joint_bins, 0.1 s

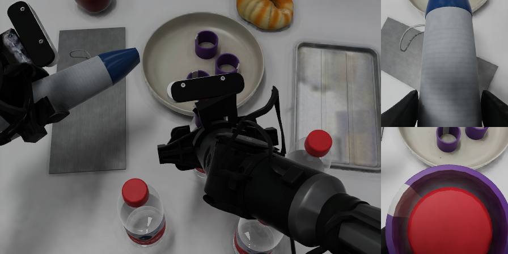R joints 55 102 -62 -44 32 68, 310 -17 113, 55 17 -81, 32 -95 1, 55. L joints -14 79 -51 -16 39 51, 312 199 161, 39 -27 -88, -76 -63 -15, 54. Camera 30 -34 688, 45 7 -89, 16 -99 0

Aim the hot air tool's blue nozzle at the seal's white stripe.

128 128 126 130 130 127 217 139 129 123 116 142 169 76
